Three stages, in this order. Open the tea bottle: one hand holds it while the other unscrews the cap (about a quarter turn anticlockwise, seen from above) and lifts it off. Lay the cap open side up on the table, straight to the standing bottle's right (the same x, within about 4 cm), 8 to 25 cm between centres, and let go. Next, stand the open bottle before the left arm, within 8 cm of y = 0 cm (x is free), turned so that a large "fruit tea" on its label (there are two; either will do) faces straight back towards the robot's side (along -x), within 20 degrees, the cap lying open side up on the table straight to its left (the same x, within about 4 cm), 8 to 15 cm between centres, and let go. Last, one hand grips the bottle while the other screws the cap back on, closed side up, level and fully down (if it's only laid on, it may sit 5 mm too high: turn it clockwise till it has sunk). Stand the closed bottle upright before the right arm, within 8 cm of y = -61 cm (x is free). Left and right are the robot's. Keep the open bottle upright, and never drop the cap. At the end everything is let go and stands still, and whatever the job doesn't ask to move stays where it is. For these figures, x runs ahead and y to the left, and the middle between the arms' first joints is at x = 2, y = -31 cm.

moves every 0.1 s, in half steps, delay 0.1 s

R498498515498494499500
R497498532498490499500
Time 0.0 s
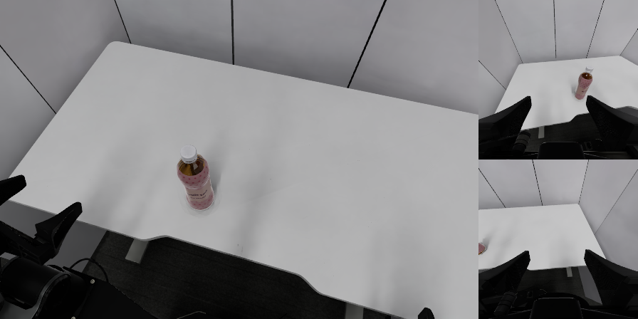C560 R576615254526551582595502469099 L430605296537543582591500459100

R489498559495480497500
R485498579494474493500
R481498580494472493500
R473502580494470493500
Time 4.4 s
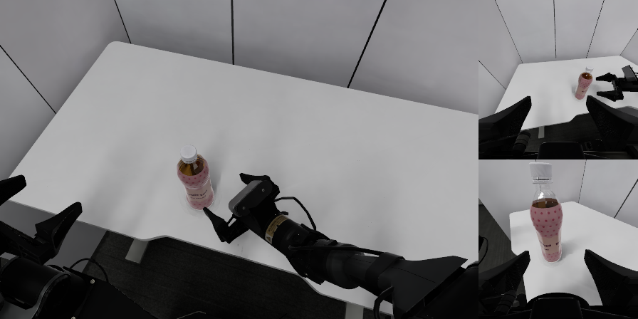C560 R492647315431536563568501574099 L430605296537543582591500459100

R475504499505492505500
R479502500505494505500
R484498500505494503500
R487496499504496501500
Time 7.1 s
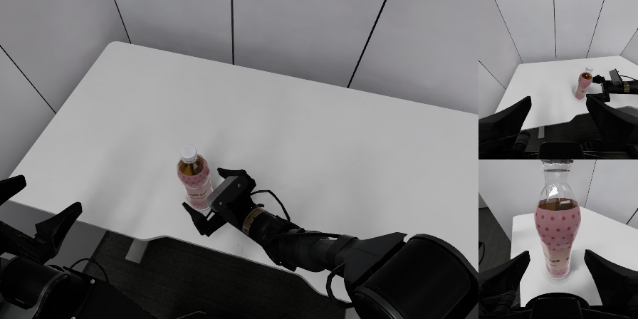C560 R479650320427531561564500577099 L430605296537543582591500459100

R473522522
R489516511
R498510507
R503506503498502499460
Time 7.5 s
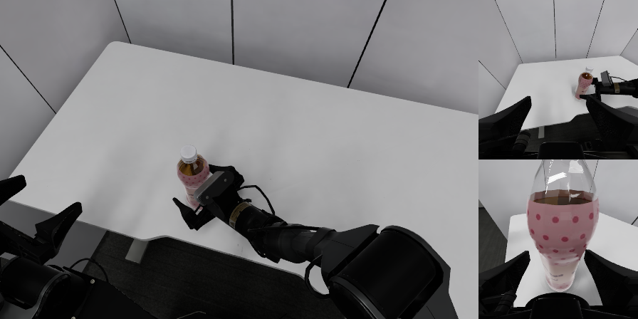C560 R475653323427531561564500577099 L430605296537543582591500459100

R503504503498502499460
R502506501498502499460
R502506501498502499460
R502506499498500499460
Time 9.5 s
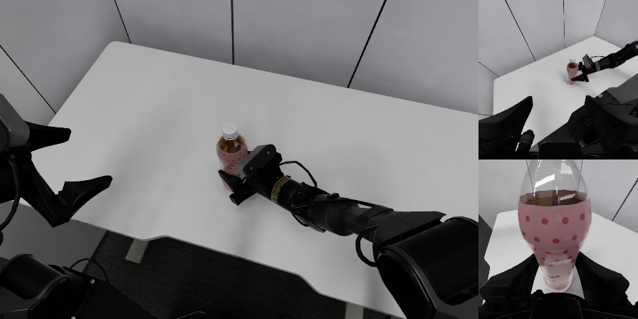C560 R496650336429536561565500576061 L447593305554560559569509428093

R559430554518496514490 L557478532493530504500
R546434547516498514490 L544482525494522502500
R545448543514498513490 L552486529494524502495
R547456543513498511490 L562486537495530504495
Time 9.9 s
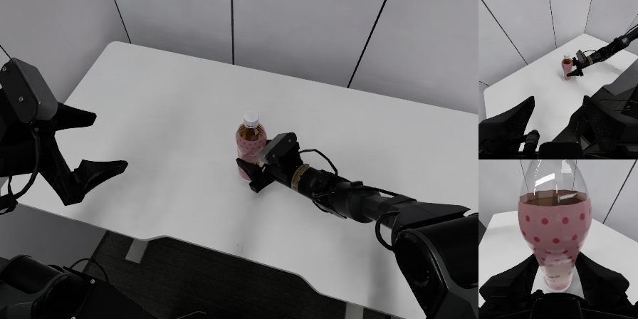C560 R506649342429534562565499576061 L454591310559563550559509420086

R543458542513496511490 L565486538495532504500
R537464535511498511490 L570490541494532502495
R524470527510500512490 L572496542494532500495
R516474520509498510490 L574498544494532500500
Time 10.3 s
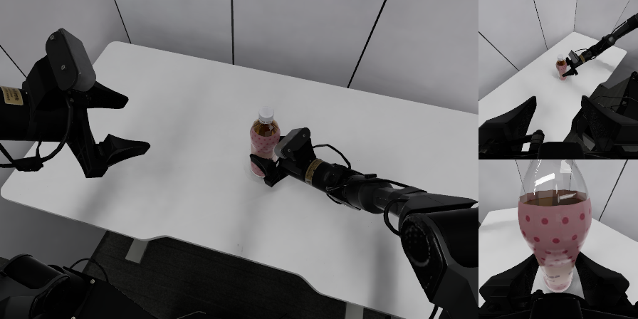C560 R514652347429534561565500576061 L463589318564567538545508411080

R506476515508498508490 L575502546495532497495
R505486509506498507490 L577508545495532497495
R506496507503500503490 L577510545495532495500
R505500505 L576514543496532495495
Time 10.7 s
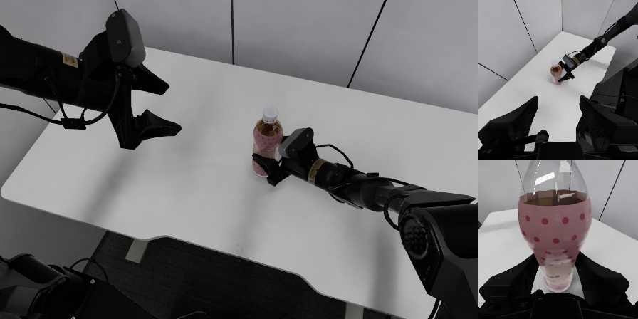C560 R514653348427532561564501577061 L475592327568569524529505404075

R505502505 L576518543496532493495
R505506503500502500490 L576522541496530493500
R507506504 L555514524496522495500
R507506504 L554518522496520495495
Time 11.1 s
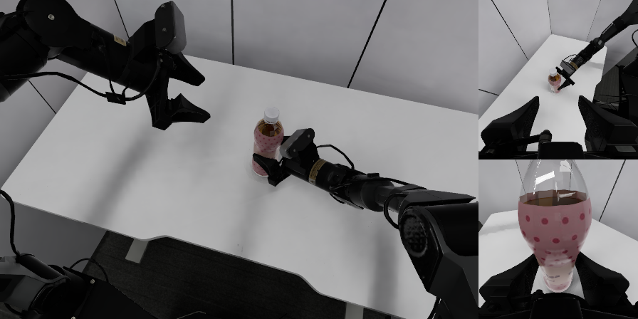C560 R514653348427531560564501577061 L486596335572568512514503401070

R507506504 L559522525498522492495
R507506504 L567530533497526490500
R507506504 L550522521498520492500
R507506504 L546522516498518492500
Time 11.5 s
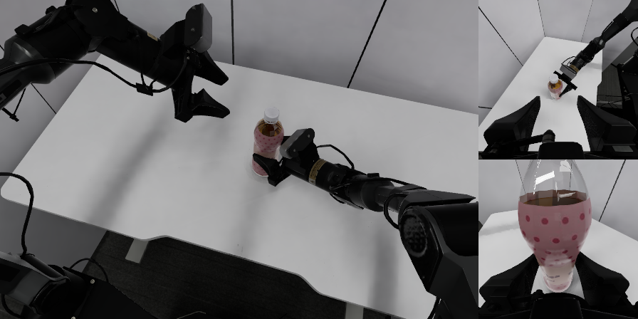C560 R514653348427531560564501577061 L494601341575566503503502400066

R507506504 L543518513498516492500
R505506503 L544520515498516492500
R505504503 L539518512496514493500
R503504503 L533514507496512493500
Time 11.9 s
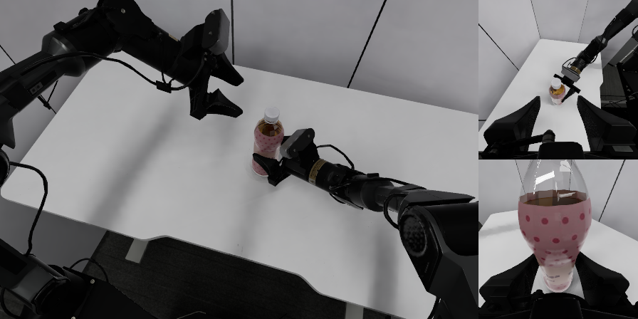C560 R514653348427531561564501577061 L500606345576565498496501400066

R502504501 L528508503498510494500
R502506501 L523504500498508494492
R502506501 L521504500498508494492
R502504501 L521504500496508495500
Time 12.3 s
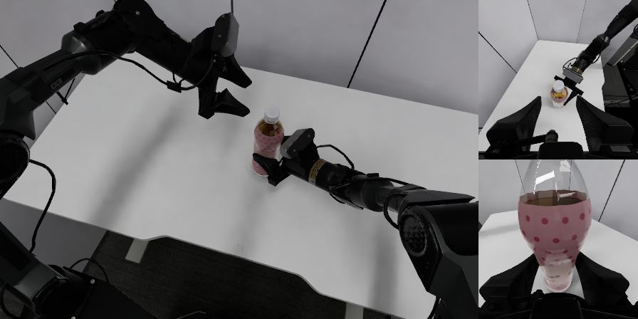C560 R514653348427531561564501577061 L503608347577563495492502400061

R502504501 L521506500496508495500
R504506501 L520506498496508495500
R504506501 L518502497496506495500
R502506501 L513498496496504495500
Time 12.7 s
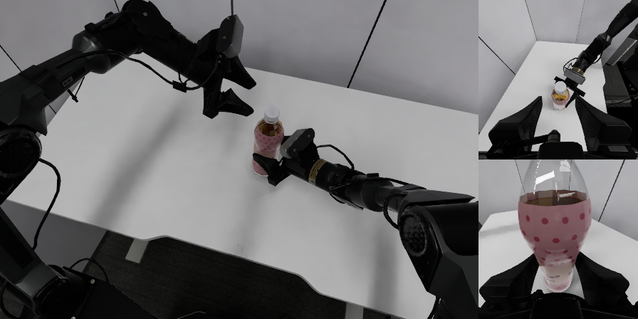C560 R514653348427531561564501577061 L505610348578563492489501401059

R502504501 L511494495
R502504501 L510494493
R502506501 L509494493
R502504501 L509494493
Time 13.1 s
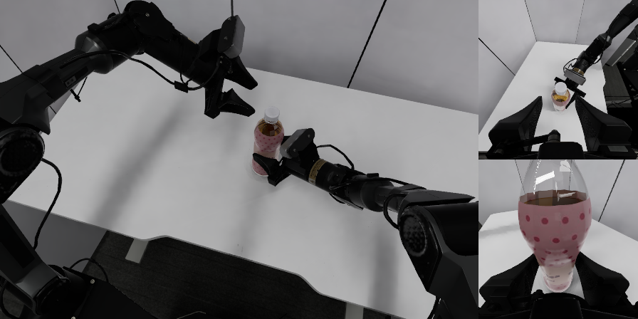C560 R514653348427531561564501577061 L506611348578562492489501401059

R504504501 L509494493
R504504501 L509494493
R502506501 L509494493
R502504501 L507496494
R502504501 L505496495
R504504501 L505496495
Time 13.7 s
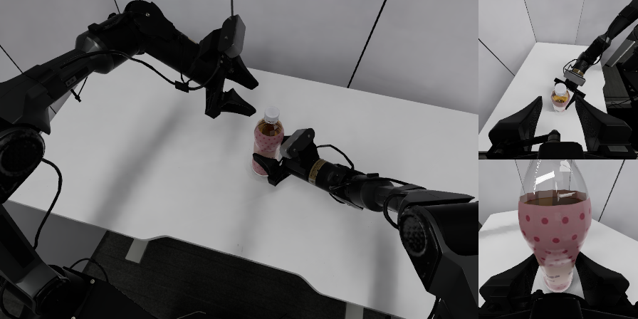C560 R514653348427531561564501577061 L506610348578561492489501401059

R504504501 L505498495
R502504501 L505498495
R502506501 L505496495
R502504501 L505498495
R502504501 L505498495
R502504501 L505498495
R502504501 L505498495
R504504501 L505498495
R502504501 L503498497
R502504501 L503498497
R502504501
R502504501
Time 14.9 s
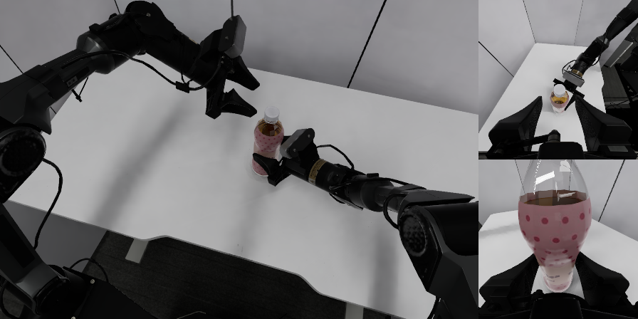C560 R514653348427531561564501577061 L507610347579561490488500401059

R502504501
R502504501
R502504501 L506504500
R502504501 L512508499
R502504501 L527520499
R502504501 L533524499
R502504499 L530522502
R502504499 L526520503
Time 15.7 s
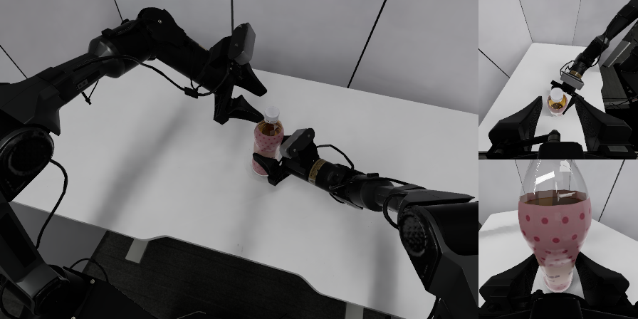C560 R514653348427531561564501577061 L511613346578561488486499401059

R502504499 L522516504
R502504499 L520516505
R502504499 L518514505
R502504499 L514514506
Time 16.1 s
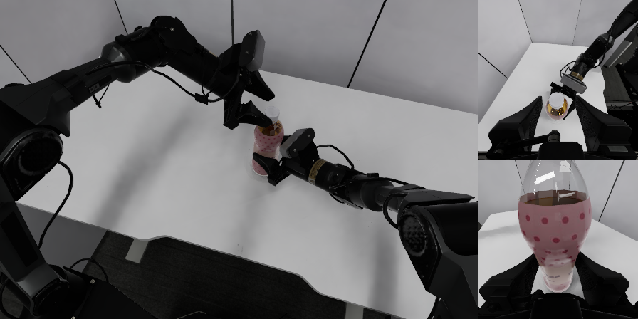C560 R514653348427531561564501577061 L515616345578561488486499401059

L510508506
L510506506
L512508505
L512508505
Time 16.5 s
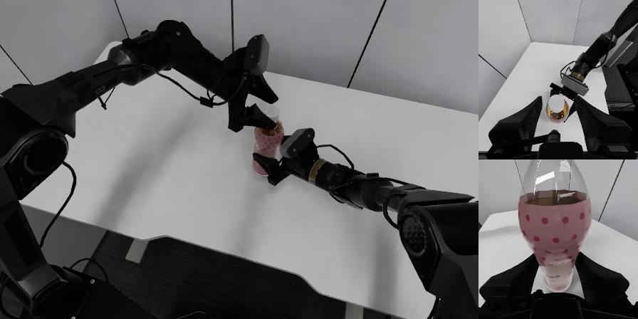C560 R514653348427531561564501577061 L517617345578561488486499401059

L508506506
L504502507
L502500508
L502498508
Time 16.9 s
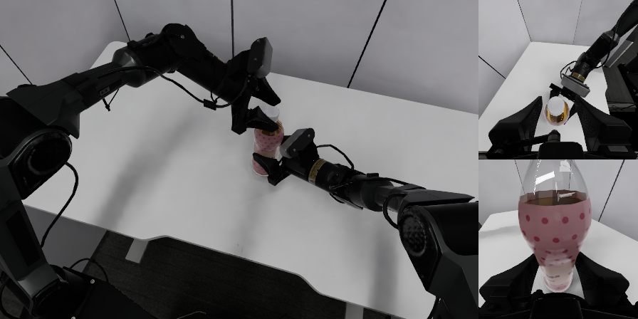C560 R514653348427531561564501577061 L518619345578561488486499401059

L502498506
L502500506
L500500506
L500500506
L500500506502498499460
L500500506502498499460
L500500506502498499460
L501500502500500500472
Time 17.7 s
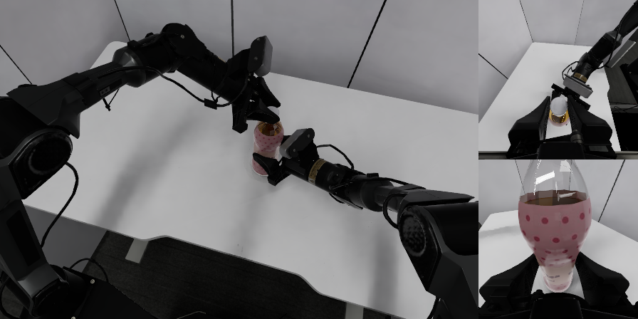C560 R514653348427531561564501577061 L518618346579561490487500401029

L501500502502500499472
L501500502502500499472
R500500500500502500490 L501500502500492500490
R500500500500506500490 L501500502500486500490
R500500500500512500490 L500500500500474500490
R500500500498518501490 L499500502498464501490
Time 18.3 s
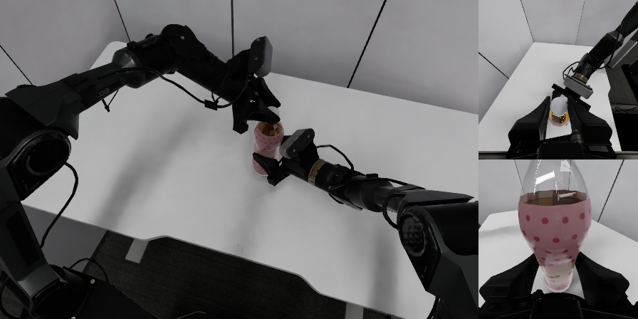C560 R515653348428530562565500576061 L518618346579561492490500401029

R502500501498522501490 L499500504498458501490
R502500501498522501490 L497500505498456499490
R502500499498522501490 L496498501498458501490
R499500498498520501490 L496498499498458501490
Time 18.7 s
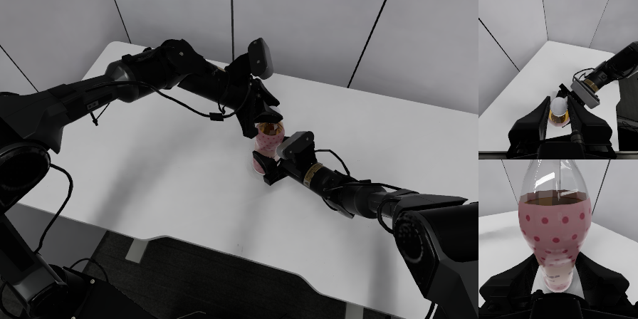C560 R515653349435530570574500568061 L519618347579560510512500401029

R499500496498520501490 L496498499500460500490
R499500496498520501490 L495498497500460500490
R499500496498520501490 L495498497500460500490
R497500497496520501490 L495498497500460500490
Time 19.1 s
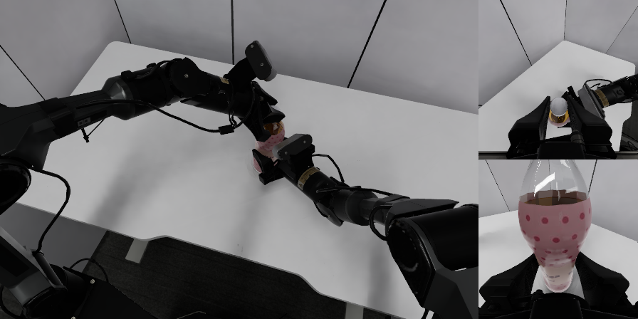C560 R516653349444530577581500558061 L519618347575561527535500406029

R497500497496520501490 L495498495500460500490
R497500497499520502490 L496498495499460498490
R496500495499520502490 L498496492499462498490
R498502494499520502490 L498494492499462498490
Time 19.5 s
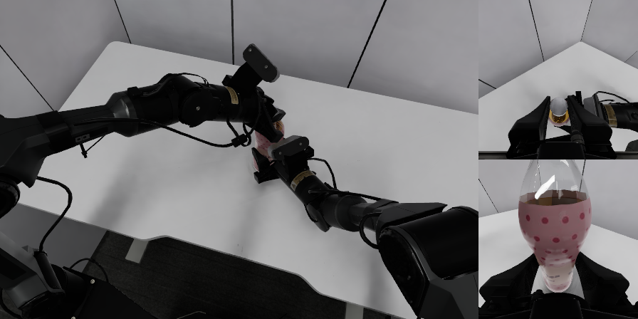C560 R516653349454530583587499549061 L518618348566561544556500417029

R498504494497520503490 L498492492499462498490
R498504494497520503490 L498492492502462499490
R501504496497518503490 L500480494502468499490
R503504495495514505490 L502472493501474498490
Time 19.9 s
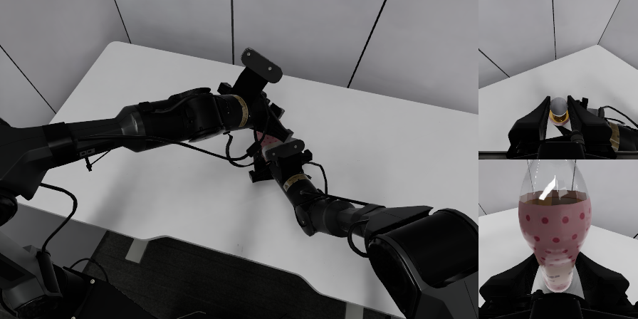C560 R516653349463530588592498539061 L517617348554561558573500432029

R501504496495508505490 L505466495501486498490
R501504496495506505490 L507460494503494497490
R501504496496504507490 L510456493505500496490
R499502496497502505490 L507462494
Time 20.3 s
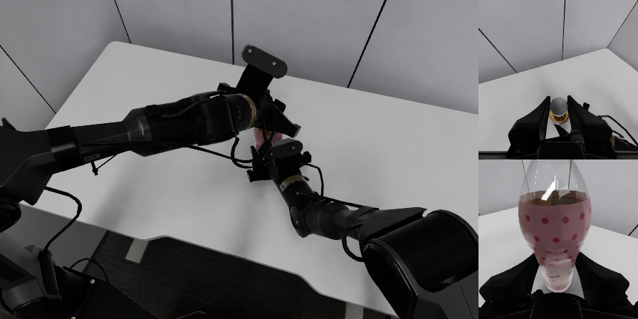C560 R516653349467531589594498535061 L518614347547562563580500440029

R498504494 L500468500
R498504494 L498468501
R498504494 L498466501
R498504494 L498464501
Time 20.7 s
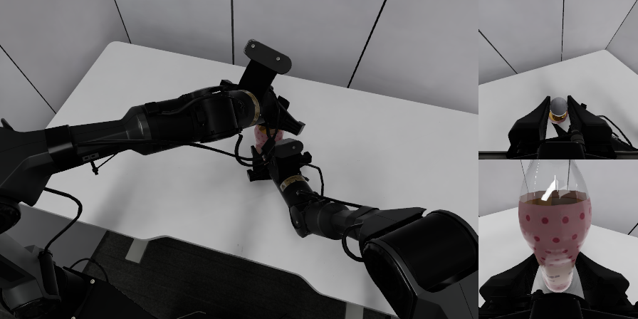C560 R516653349468531589594498535061 L518612347547562562580500440029

R498504494 L498466501
R498504494 L498472501
R498504494 L498476501
R498504494 L498480501
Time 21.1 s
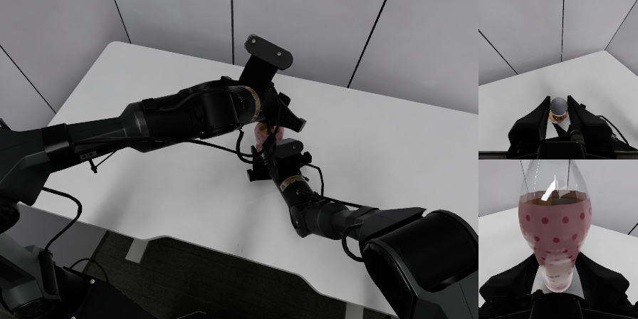C560 R516653349468531589594499534061 L518610347547562562580500440029

R499504496 L499480502
R499502496 L499480502
R499502496 L499480502
R499502496 L499480502
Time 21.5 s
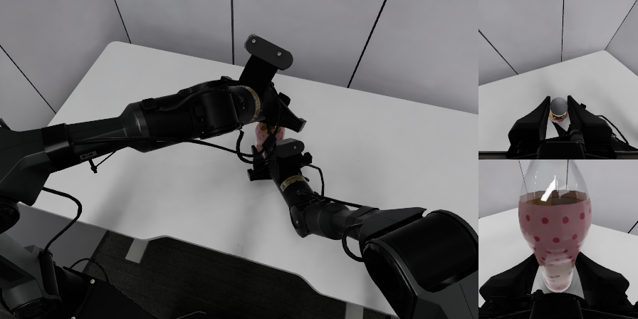C560 R516653349468531590594500534061 L518610347547562562580500440029

R499502496 L498480501
R499502496 L499480502
R499502496 L499482502
L499484502
L499484502
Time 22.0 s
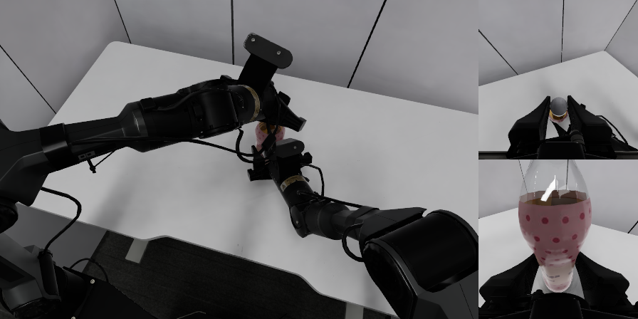C560 R516653349468531590594500534061 L518609347547562563580500440029

L499486502
L499488502
L499490502
L499490502
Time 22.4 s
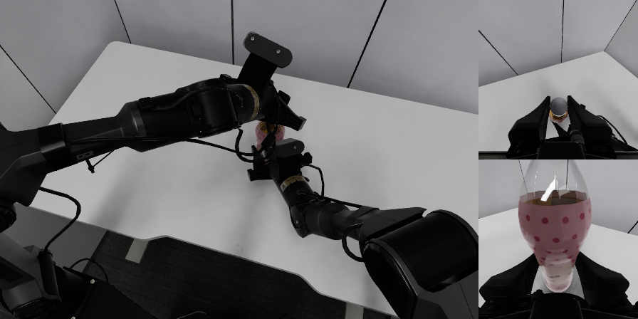C560 R516653349468531590594500534061 L518608347548562563580500440029

L501490502
L501492502
L499492502
L499492502
L499492502
L499492502
L499492502
L499492502
L501494502
L501496502
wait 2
R500502500500500500540
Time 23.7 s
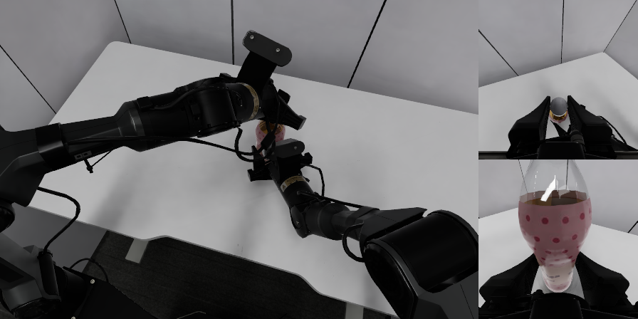C560 R516653349468531590594500534061 L518608347548561563580500440029

R500502500500500500540
R499498502501500502532
R496472516510502506513
R496462522513502509500
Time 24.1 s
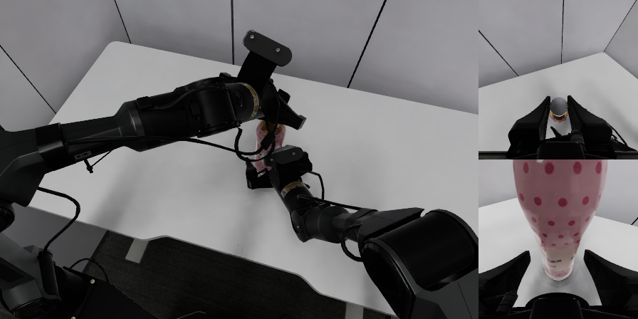C560 R517658346468538587594499535098 L518607347548561563580500439029

R496460522515502508500
R496460522515502508500
R496460522515502508500
R499458513515502508500 L499498496495500497490
R502454506515502508500 L498496494490500493490
R508444485515502508500 L497492488479502485490
R513428473517502510500 L495490483469502479490
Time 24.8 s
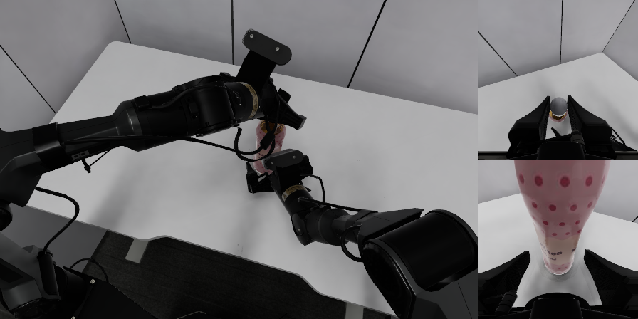C560 R518660343468541586594499535099 L518607346550561561579497439029

R515416465520502513500 L494486479464502475490
R516412460522504512500 L497484476461502471490
R510402468524502518500 L499484473459502472490
R504394476525502522500 L499482473458502470490
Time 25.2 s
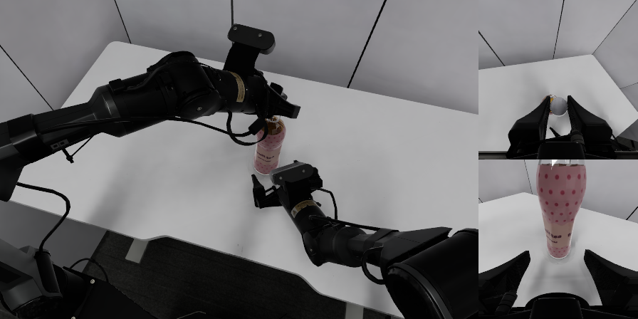C560 R521656333468541585593499536099 L516605344558565549577475441029

R499384490528502532500 L498484471456502471490
R491378496531500535500 L496484470457502473490
R487372499531500537492 L496488470457504473490
R487370499531498537492 L495488468457504473490
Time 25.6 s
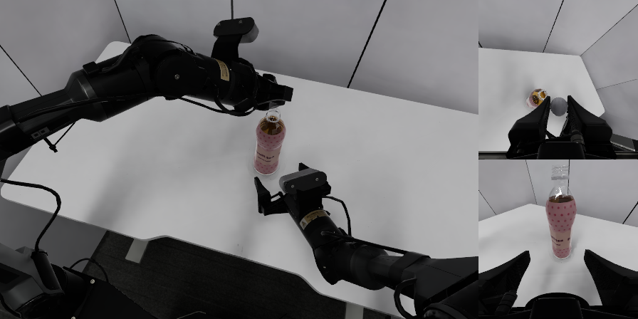C560 R522646327464533587593506536097 L515601341569563535571451450029

R487370497530498539491 L495490468455504473490
R488370495530498539494 L497494466456504475490
R490370493530498539492 L497494466456506475490
R490370493532498539495 L497494466455506473490
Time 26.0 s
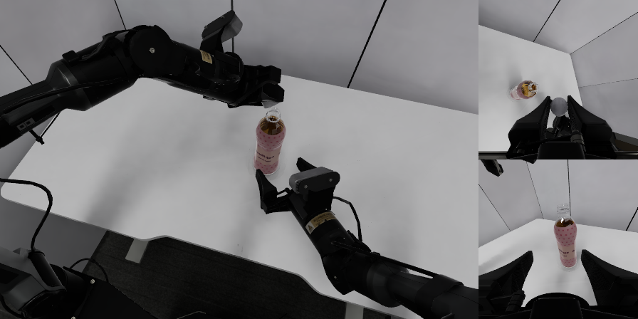C560 R520634324459521589591517538086 L514597338579558522561430463029

R489370491530498539493 L495492466455506473490
R490370488530496539494 L495488466455506471490
R490368486530496539492 L497486466455506471490
R492370486530496539494 L496486464456506471490
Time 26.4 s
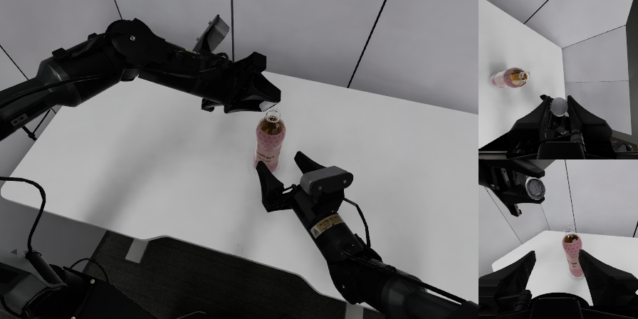C560 R519621321455508589587527541077 L513595334587549509549415480029

R493372483529496538492 L497486466457506473490
R496378485529498536495 L497486468461506473490
R497392488525498530500 L497488474469504479490
R500402492523500529494 L497488476474504482490
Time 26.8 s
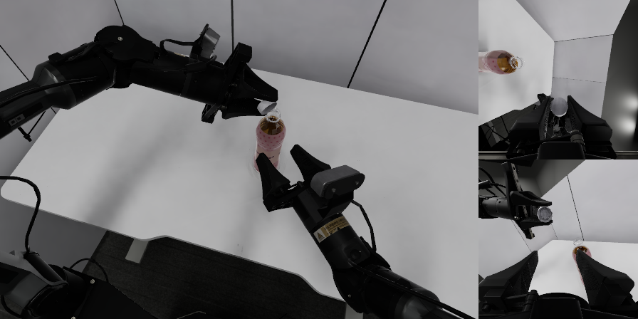C560 R516610318452496588582535546069 L512593331593537500537407499029

R503406495523500529494 L498490480477504484490
R505410496522502527500 L498492480479506485490
R505412496522502525500 L499494482482506486490
R505414496522502525500 L500494484485506490490
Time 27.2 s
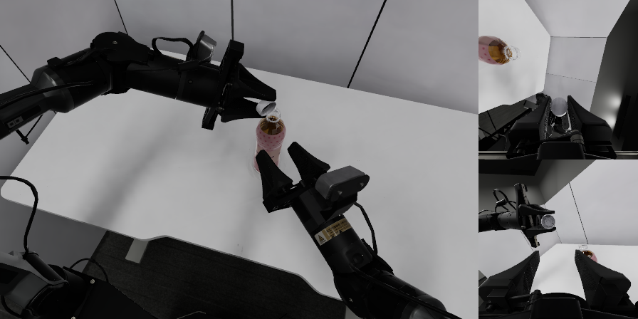C560 R516605316452491587579538548064 L511591330595530497530405509029

R506420500521502523500 L500496485487504491490
R506420500521502523495 L500496485487504491490
R506418500520502521495 L498496486485504492490
R506414498521502523500 L498496486487504491490
